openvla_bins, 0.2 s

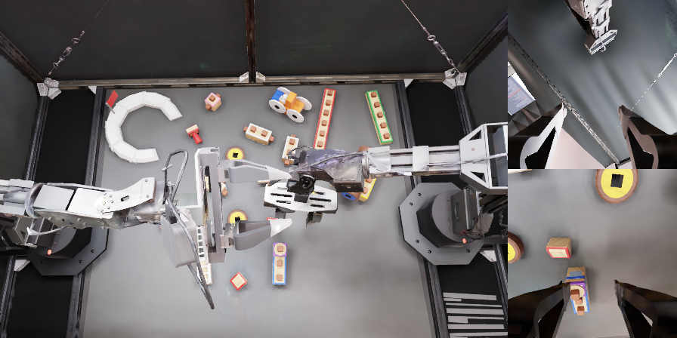R 95 118 827, 0 51 86, 99 10 -6, 47. L 38 40 472, 100 -4 -2, -4 -97 -25, 56. Camera 925, -1 -31 -95

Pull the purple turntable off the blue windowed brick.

117 147 127 125 125 121 217 138 144 122 138 136 141 255
